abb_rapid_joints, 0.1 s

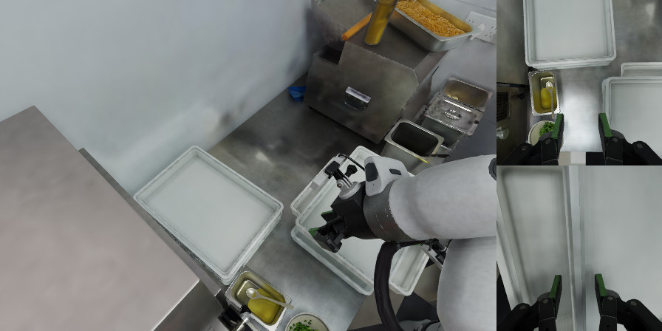R joints 106 -7 -35 -154 -48 147 24, 173 82 132, 37 1 -93, 93 0 37, 45. L joints 4 -53 3 -158 2 130 8, 380 358 382, 43 4 -90, 1 -100 -4, 46. Camera 352 625 910, 38 -43 -82, -75 -66 0
T_ROB_R: MoveAbsJ [106.0,-7.3,-34.7,-153.8,-48.0,146.5,24.1], vmax, fine, tool0;
T_ROB_R: g_MoveTo 45.3;
T_ROB_L: MoveAbsJ [4.5,-53.2,3.0,-158.1,2.4,130.4,7.5], vmax, fine, tool0;
T_ROB_L: g_MoveTo 46.3;

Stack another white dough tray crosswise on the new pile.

T_ROB_R: MoveAbsJ [106.4,-15.7,-32.9,-154.1,-46.2,138.2,21.9], vmax, fine, tool0;
T_ROB_R: g_MoveTo 45.4;
T_ROB_L: MoveAbsJ [4.0,-28.4,-1.9,-143.4,2.2,133.2,1.5], vmax, fine, tool0;
T_ROB_L: g_MoveTo 45.3;
